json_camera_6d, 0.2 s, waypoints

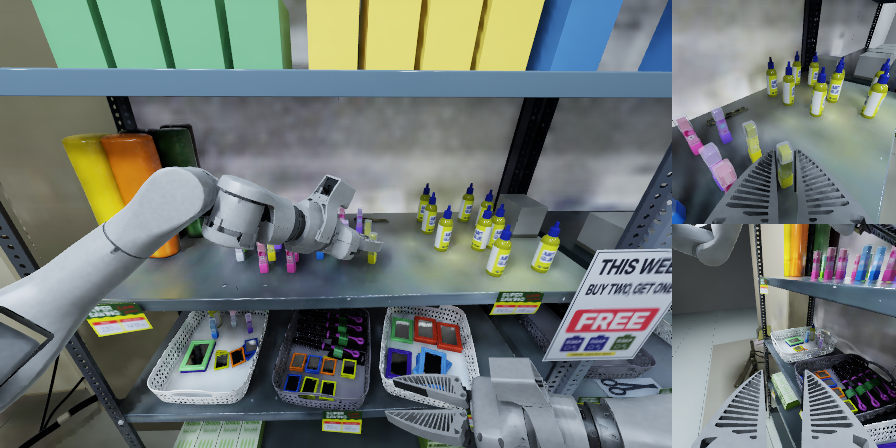R 106 296 458, -87 16 47, 37 -41 83, 50. L 82 43 608, 62 18 76, 69 33 -64, 23. Base. Camera 749, 0 -89 -45
{"right": {"position": [0.106, 0.296, 0.458], "rotation": [-0.325, -0.897, -0.299, 0.374, -0.412, 0.831], "gripper": 0.050}, "left": {"position": [0.082, 0.043, 0.608], "rotation": [0.369, -0.926, -0.081, 0.689, 0.331, -0.645], "gripper": 0.023}, "base": [0.000, 0.000, 0.000]}

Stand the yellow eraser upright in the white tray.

{"right": {"position": [0.106, 0.296, 0.458], "rotation": [-0.326, -0.897, -0.299, 0.375, -0.413, 0.830], "gripper": 0.050}, "left": {"position": [0.082, 0.041, 0.608], "rotation": [0.369, -0.926, -0.082, 0.689, 0.332, -0.644], "gripper": 0.019}, "base": [0.000, 0.000, 0.000]}
